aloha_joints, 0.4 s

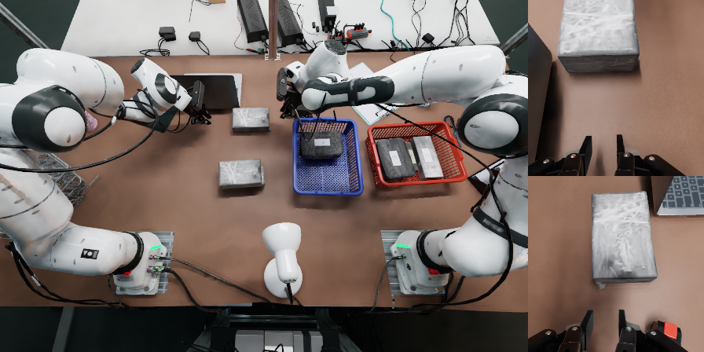R joints 13 39 29 -98 -1 147 -53, 550 -33 114, 1 38 -92, 100 -4 0, 31. L joints -7 29 -7 -118 -41 146 111, 566 307 48, -1 -44 -90, -100 1 1, 30. Camera -11 34 933, 32 2 -95, 0 -100 -2
[-0.126, 0.500, -0.128, -2.063, -0.713, 2.542, 1.934, 0.33, 0.224, 0.687, 0.503, -1.707, -0.014, 2.567, -0.931, 0.35]

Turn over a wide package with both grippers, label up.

[-0.126, 0.499, -0.128, -2.063, -0.713, 2.541, 1.934, 0.34, 0.245, 0.796, 0.495, -1.627, -0.029, 2.590, -0.970, 0.34]
